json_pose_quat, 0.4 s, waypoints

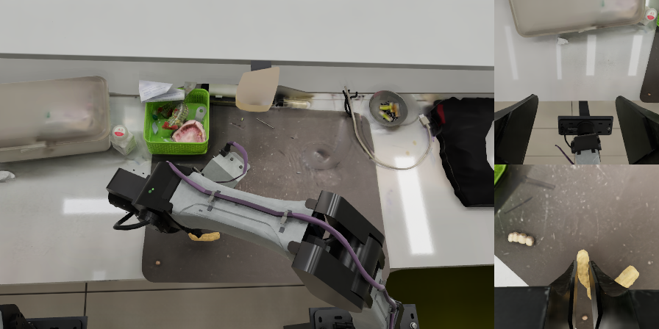R 221 3 62, 40 -34 -85, -69 -72 -4, 13. L 275 350 323, 49 -1 -87, 0 -100 2, 87. Camera 0 0 853, 37 -11 -92, -4 -99 10
{"right": {"position": [0.221, 0.003, 0.062], "rotation": [0.084, 0.891, -0.362, 0.261], "gripper": 0.013}, "left": {"position": [0.275, 0.350, 0.323], "rotation": [0.008, 0.968, 0.002, 0.253], "gripper": 0.087}}

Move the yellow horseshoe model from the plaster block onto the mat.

{"right": {"position": [0.215, -0.007, 0.023], "rotation": [0.115, 0.887, -0.356, 0.269], "gripper": 0.000}}
